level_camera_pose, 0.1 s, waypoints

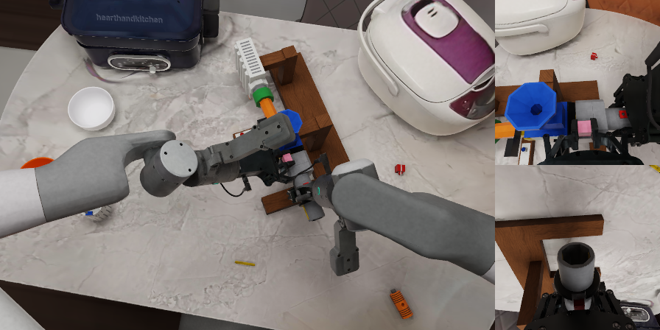R 114 765 198, -14 95 27, -94 -4 -33, 34. L 72 719 244, 75 60 28, 34 1 -94, 16. Camera 949, 0 95 31, 100 0 0
R528691299486595527406496467034 L518680311575560528534501406016

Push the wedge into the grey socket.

R528691299486595528406496467000 L518680311575560527534501406029
